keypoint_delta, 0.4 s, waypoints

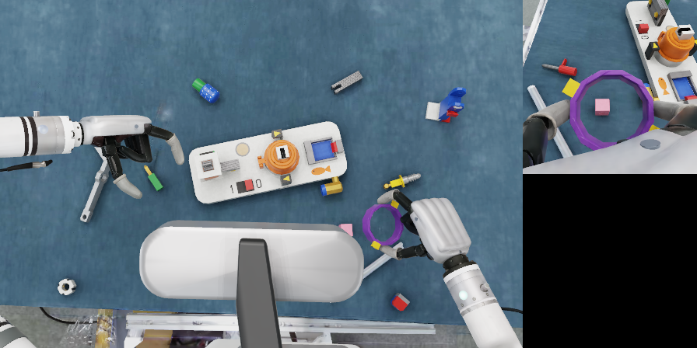R 218 967 57, -76 65 5, -1 -10 100, 71, tips -4 79 140, -14 140 153, -14 79 81, -30 80 71, -46 83 61. L -169 867 132, 68 12 -72, 61 46 65, 82, tips 4 71 141, 17 146 150, 18 80 82, 34 81 71, 54 79 71. Camera 1120, 0 99 15, 100 0 0

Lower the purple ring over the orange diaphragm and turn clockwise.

R436454581503477488470471388t500500500l500500500 L540547482521434517517388544t500501500i500499500
